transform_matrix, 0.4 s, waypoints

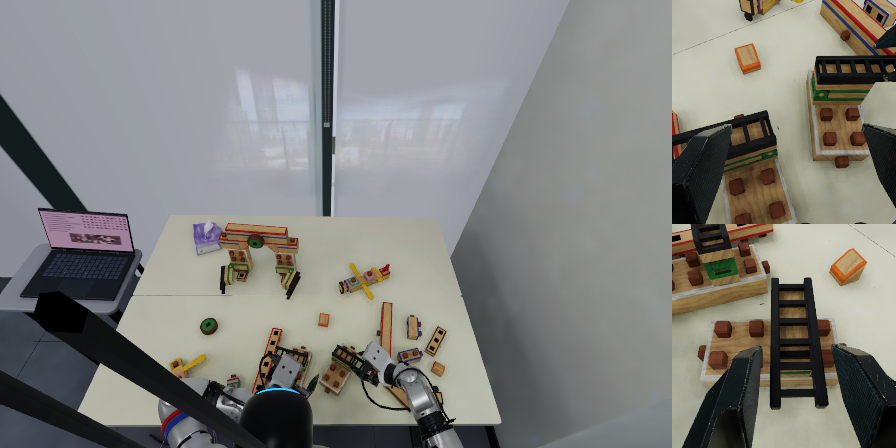R 265 -159 99, 49 70 -52, 82 -57 1, 40. L 236 -14 140, 71 -49 -51, -57 -82 0, 79. Camera -62 -68 1000, 68 -4 -73, -3 -100 2
right matrix: 0.285 0.824 0.489 0.265 0.436 -0.566 0.700 -0.159 0.854 0.013 -0.521 0.099; gripper: 0.040
left matrix: 0.420 -0.565 0.710 0.236 -0.285 -0.825 -0.488 -0.014 0.861 0.003 -0.508 0.140; gripper: 0.079

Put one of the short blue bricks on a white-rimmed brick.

right matrix: 0.444 0.730 0.519 0.277 0.468 -0.683 0.560 -0.211 0.764 -0.006 -0.645 0.135; gripper: 0.079
left matrix: 0.417 -0.561 0.715 0.236 -0.287 -0.828 -0.482 -0.014 0.862 -0.005 -0.507 0.140; gripper: 0.080
